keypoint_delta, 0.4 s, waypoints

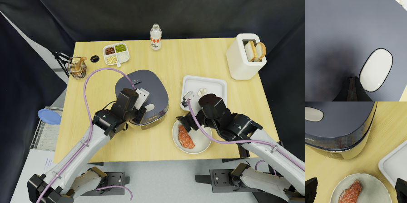R 130 681 247, -47 74 49, 73 1 69, 89. L -64 711 279, 34 79 51, 84 -1 -54, 0. Camera 939, -2 92 39, 100 2 0

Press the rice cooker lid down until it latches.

R500500500497500497503500503 L500534498486509497484508495
